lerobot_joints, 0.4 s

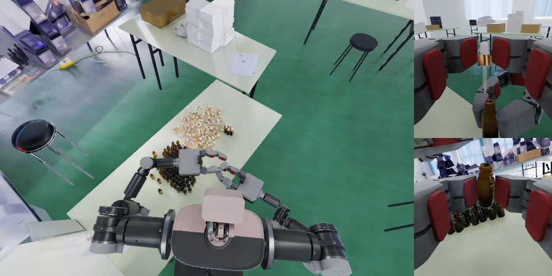R joints -105 73 -138 88 -27 29 -142, 404 -4 127, 46 89 1, 86 -44 -26, 23. L joints -102 -89 113 -98 -82 60 69, 415 -44 225, 15 -99 -4, -99 -14 -6, 16. Camera -89 38 1300, 51 3 -86, 8 -100 1
{"right_j1.pos": -105.4, "right_j2.pos": 72.7, "right_j3.pos": -137.7, "right_j4.pos": 87.7, "right_j5.pos": -27.0, "right_j6.pos": 28.5, "right_j7.pos": -142.2, "right_grip.pos": 22, "left_j1.pos": -102.1, "left_j2.pos": -88.6, "left_j3.pos": 113.4, "left_j4.pos": -97.6, "left_j5.pos": -82.4, "left_j6.pos": 59.9, "left_j7.pos": 69.1, "left_grip.pos": 15}

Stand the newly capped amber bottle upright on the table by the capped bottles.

{"right_j1.pos": -105.4, "right_j2.pos": 72.5, "right_j3.pos": -137.6, "right_j4.pos": 87.7, "right_j5.pos": -27.0, "right_j6.pos": 28.4, "right_j7.pos": -142.2, "right_grip.pos": 21, "left_j1.pos": -100.8, "left_j2.pos": -91.1, "left_j3.pos": 109.9, "left_j4.pos": -91.9, "left_j5.pos": -88.6, "left_j6.pos": 62.2, "left_j7.pos": 78.7, "left_grip.pos": 15}
